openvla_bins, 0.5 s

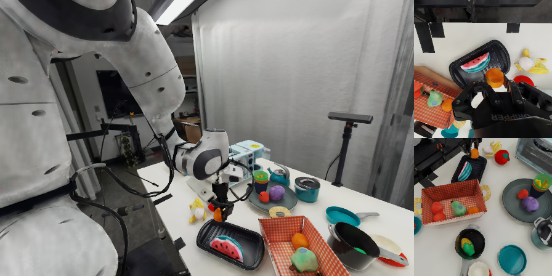R 52 299 615, 8 94 32, -55 -23 80, 46. Camera 590, -9 -95 -29

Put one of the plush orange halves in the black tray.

121 162 145 119 95 117 16
